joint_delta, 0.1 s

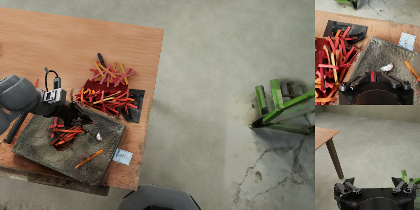R joints -132 51 108 122 51 -34 -54, 294 -448 247, 75 30 -59, 37 -93 0, 90. L joints 137 2 -86 -104 -30 17 58, 358 334 71, 6 -42 -90, -98 -22 3, 9. Camera 161 41 876, 36 6 -93, 16 -99 0

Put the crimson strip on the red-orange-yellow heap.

L504550499522451536458491
